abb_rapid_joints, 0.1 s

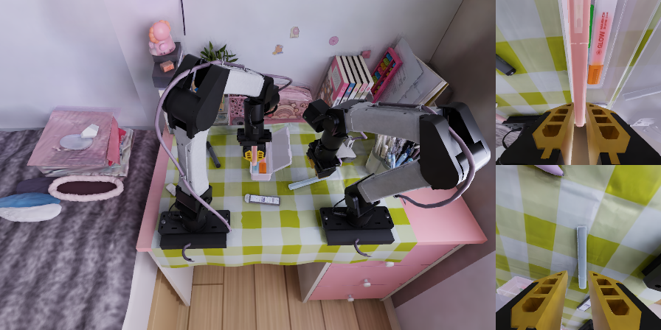R joints 30 64 34 -54 0 103, 151 -139 60, 9 6 -99, -95 -29 -11, 26. L joints -37 100 67 -68 9 -33, 191 54 76, -24 -1 -97, -5 -100 3, 12. Camera -382 90 743, 63 -2 -77, -3 -100 0
T_ROB_R: MoveAbsJ [30.5,64.2,34.4,-53.7,0.0,103.4], vmax, fine, tool0;
T_ROB_R: g_MoveTo 25.7;
T_ROB_L: MoveAbsJ [-36.9,99.9,67.1,-68.3,9.4,-32.8], vmax, fine, tool0;
T_ROB_L: g_MoveTo 11.6;

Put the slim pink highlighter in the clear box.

T_ROB_R: g_MoveTo 25.4;
T_ROB_L: MoveAbsJ [-36.8,101.9,66.8,-67.2,9.1,-32.8], vmax, fine, tool0;
T_ROB_L: g_MoveTo 0.0;
